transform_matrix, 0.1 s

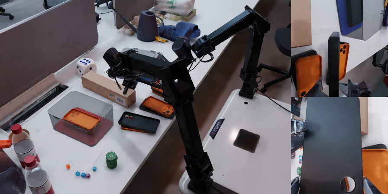R 338 21 145, 56 56 -60, -1 -72 -69, 81. L 412 58 166, 12 -72 -69, 2 -69 72, 34. Camera -120 866 853, 40 -66 -63, -85 -52 0
right matrix: 0.827 -0.014 0.562 0.338 -0.396 -0.724 0.565 0.021 0.400 -0.690 -0.604 0.145; gripper: 0.081
left matrix: 0.993 0.021 0.118 0.412 0.100 -0.690 -0.717 0.058 0.066 0.724 -0.687 0.166; gripper: 0.034

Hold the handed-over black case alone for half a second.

right matrix: 0.827 -0.015 0.562 0.338 -0.396 -0.725 0.563 0.021 0.399 -0.689 -0.606 0.145; gripper: 0.068
left matrix: 0.992 0.021 0.121 0.413 0.102 -0.698 -0.709 0.054 0.070 0.716 -0.695 0.160; gripper: 0.030
